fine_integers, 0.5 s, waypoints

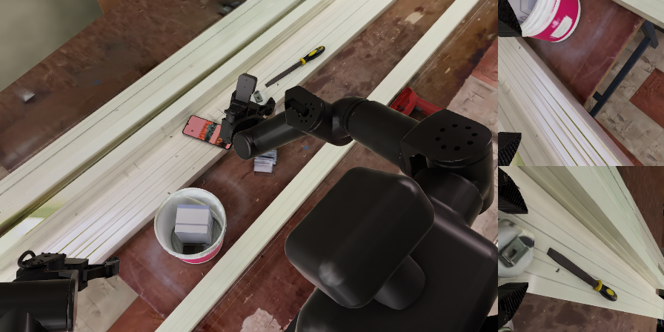R 551 -432 65, 25 -80 -54, -95 -30 0, 82. L 489 245 231, 25 -34 -91, 79 61 0, 105. Camera 86 177 1140, 28 -33 -90, -77 -64 0
55140,-43246,6484,18980,-13929,10334,8197,48861,24510,23112,12146,24564,-2710,10514

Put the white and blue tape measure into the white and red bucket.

55102,-43173,5820,19000,-13938,10310,4882,48857,24502,23112,12143,24564,-2712,10520
